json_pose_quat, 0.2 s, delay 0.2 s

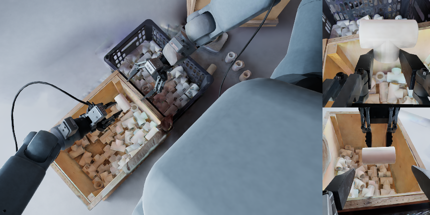R 346 -74 343, 15 85 -50, 99 -10 11, 79. L 355 3 291, -7 -83 -56, -99 14 -7, 32. Camera 108 38 1188, 15 -15 -98, -70 -71 0
{"right": {"position": [0.346, -0.074, 0.343], "rotation": [0.296, -0.624, -0.601, -0.402], "gripper": 0.079}, "left": {"position": [0.355, 0.003, 0.291], "rotation": [0.333, 0.567, -0.676, 0.332], "gripper": 0.032}}

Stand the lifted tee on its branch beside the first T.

{"right": {"position": [0.345, -0.073, 0.343], "gripper": 0.080}, "left": {"position": [0.357, 0.001, 0.293], "rotation": [0.333, 0.566, -0.676, 0.336], "gripper": 0.000}}
